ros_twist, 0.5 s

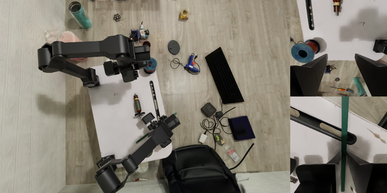R 287 -116 12, -3 -1 -100, 39 -92 0, 9. L 215 209 160, -3 0 -100, -100 -1 3, 56. Camera 253 -23 872, 3 12 -99, 97 -23 0

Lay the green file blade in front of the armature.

right_twist: {linear: {x: 0.000, y: 0.000, z: 0.067}, angular: {x: 0.00, y: 0.00, z: 0.00}}
right_gripper: {position: 0.003}
left_twist: {linear: {x: 0.000, y: 0.000, z: 0.000}, angular: {x: 0.00, y: 0.00, z: 0.00}}
left_gripper: {position: 0.057}
